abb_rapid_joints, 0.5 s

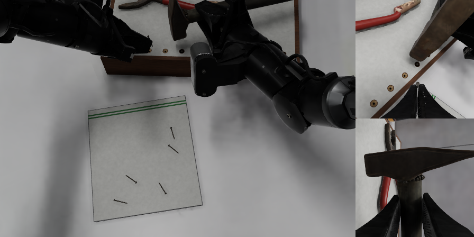R joints 36 130 -69 -4 -43 -80, 467 45 120, 76 62 -20, 26 -1 96, 21. L joints -5 114 -72 -60 47 78, 424 140 107, 26 -65 -71, -70 -64 33, 0. Camera 3 3 707, 44 11 -89, 7 -99 -9
T_ROB_R: MoveAbsJ [36.0,129.7,-69.3,-3.7,-43.0,-80.4], vmax, fine, tool0;
T_ROB_R: g_MoveTo 20.5;
T_ROB_L: MoveAbsJ [-5.0,113.8,-71.8,-60.2,47.0,77.9], vmax, fine, tool0;
T_ROB_L: g_MoveTo 0.2;

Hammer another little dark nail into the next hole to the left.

T_ROB_R: g_MoveTo 0.0;
T_ROB_L: MoveAbsJ [-5.3,118.4,-76.9,-58.1,45.4,100.0], vmax, fine, tool0;
T_ROB_L: g_MoveTo 0.0;
